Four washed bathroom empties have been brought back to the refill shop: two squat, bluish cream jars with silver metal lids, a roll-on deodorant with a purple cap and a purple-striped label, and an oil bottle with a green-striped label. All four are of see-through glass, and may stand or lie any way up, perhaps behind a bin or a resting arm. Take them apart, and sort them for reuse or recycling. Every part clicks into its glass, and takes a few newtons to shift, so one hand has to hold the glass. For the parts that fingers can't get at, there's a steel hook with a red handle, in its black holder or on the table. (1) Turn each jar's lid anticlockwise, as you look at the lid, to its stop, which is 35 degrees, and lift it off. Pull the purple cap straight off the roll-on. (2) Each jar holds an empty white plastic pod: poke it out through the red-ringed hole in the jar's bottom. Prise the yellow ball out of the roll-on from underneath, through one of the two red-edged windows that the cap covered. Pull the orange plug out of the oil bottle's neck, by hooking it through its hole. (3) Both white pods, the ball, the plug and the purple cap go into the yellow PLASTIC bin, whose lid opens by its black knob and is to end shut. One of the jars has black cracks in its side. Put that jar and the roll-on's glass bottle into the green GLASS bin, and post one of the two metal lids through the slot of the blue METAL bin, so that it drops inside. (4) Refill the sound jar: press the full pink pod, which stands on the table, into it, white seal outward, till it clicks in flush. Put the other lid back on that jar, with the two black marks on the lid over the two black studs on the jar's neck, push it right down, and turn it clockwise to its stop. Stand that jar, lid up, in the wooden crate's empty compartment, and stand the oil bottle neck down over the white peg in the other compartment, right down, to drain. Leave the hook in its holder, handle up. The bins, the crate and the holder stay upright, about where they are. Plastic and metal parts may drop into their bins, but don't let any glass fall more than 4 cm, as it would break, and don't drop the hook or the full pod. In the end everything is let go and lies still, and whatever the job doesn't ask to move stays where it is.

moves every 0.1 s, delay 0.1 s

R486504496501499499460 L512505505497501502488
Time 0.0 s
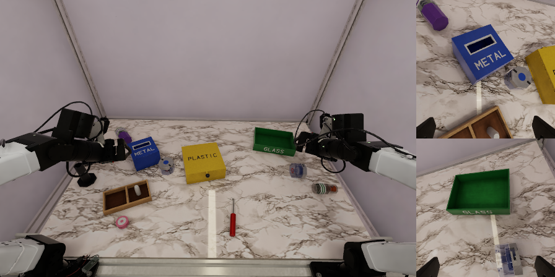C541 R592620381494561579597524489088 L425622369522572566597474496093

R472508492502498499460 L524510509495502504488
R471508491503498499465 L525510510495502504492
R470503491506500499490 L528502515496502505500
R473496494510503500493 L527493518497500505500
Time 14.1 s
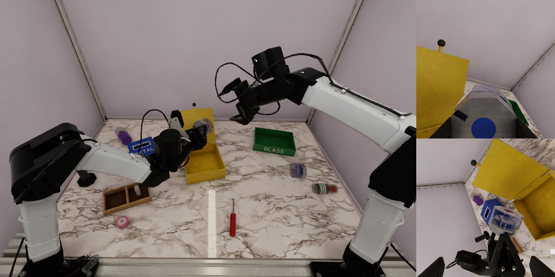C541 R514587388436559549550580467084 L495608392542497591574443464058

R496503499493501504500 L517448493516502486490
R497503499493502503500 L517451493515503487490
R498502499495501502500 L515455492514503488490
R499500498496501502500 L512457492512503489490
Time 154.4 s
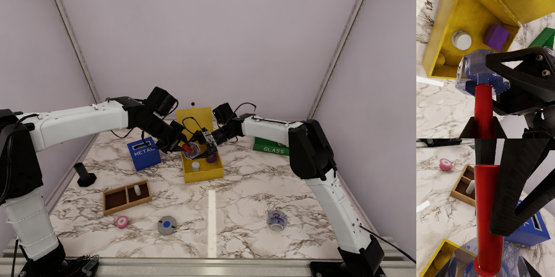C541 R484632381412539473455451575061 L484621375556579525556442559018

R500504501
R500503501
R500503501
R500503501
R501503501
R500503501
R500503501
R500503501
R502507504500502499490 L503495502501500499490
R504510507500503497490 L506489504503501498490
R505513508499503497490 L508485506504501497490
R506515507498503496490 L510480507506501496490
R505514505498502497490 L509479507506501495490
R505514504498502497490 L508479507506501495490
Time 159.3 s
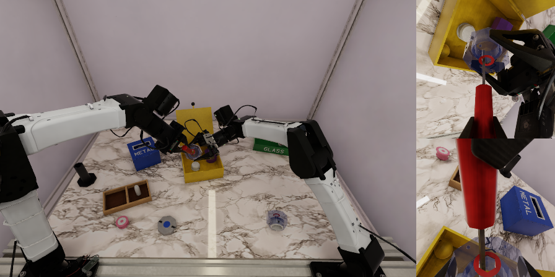C541 R486638385413543478457453577061 L484619372554580525557443560018

R496494492498497502490 L509490519507502494490
R495493491498496503490 L509490517506502494490
R495493491498496503490 L507487513505502495490
R495493491498496503490 L506484508505502495490
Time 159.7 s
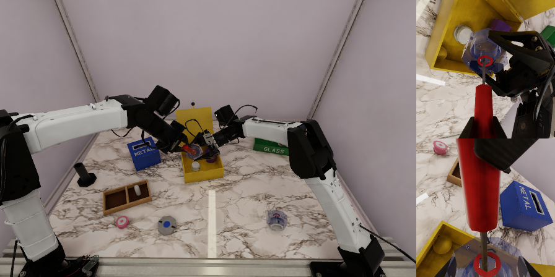C541 R486638385413544477457454577061 L485618373555580525557442559018

R495493492498497503490 L505482504504501496490
R495493493499497503490 L503483501504501496490
R495493494499497503490 L500480497503501497490
R496493496500497503490 L499479493503500498490
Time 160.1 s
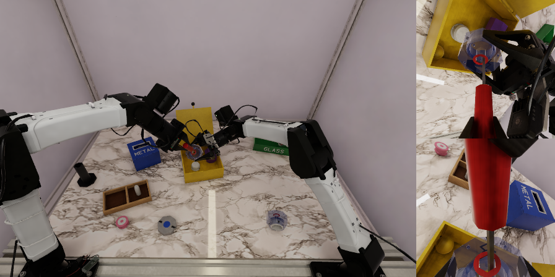C541 R486638385413544477457455578061 L485617373556579525557442559018

R497493496500497503490 L496478489502500499490
R497494497501498503490 L495481487501500499490
R497495498 L493484489500499500490
R497496500 L495489492
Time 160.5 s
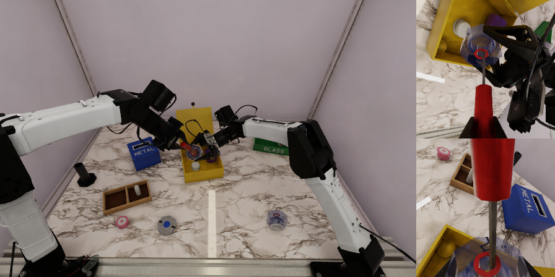C541 R486637384413542475456455578061 L483613370556579524557442558018

R497497500 L495489490
R498497501 L494489487
R499497502 L495491488
R499497502 L496493492
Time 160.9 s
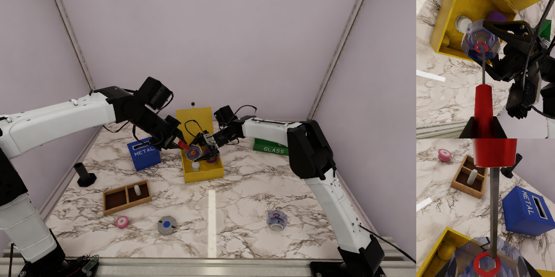C541 R486637383413542474456455578061 L482609366557578524556441558018

R499497502 L497499496
R500498502 L498505499499498503490
R500498501 L498506500499498503490
L498505500
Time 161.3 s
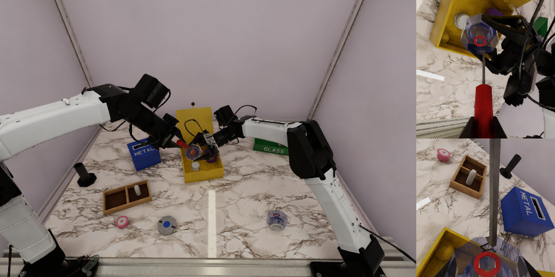C541 R485637383412541475456454577061 L481608366557579524556441558018

L499504501
L500503501
L500503501
L501502501
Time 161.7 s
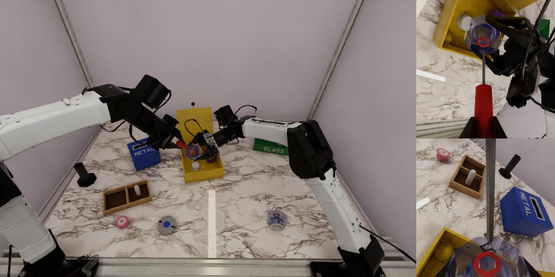C541 R485637384412541475456453577061 L481609365556579525556442559018

L501502501
L501502500
L501502501
L501502500
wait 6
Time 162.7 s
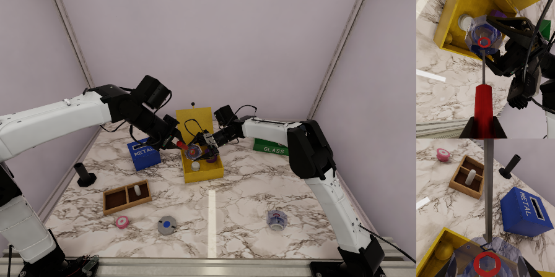C541 R485637384412541475456453577061 L481609365555580525557442559018

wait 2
R506498507498505497490
R510496514497509495490
R521495524496515493490
R530494532495519491490
R533494534496519492490
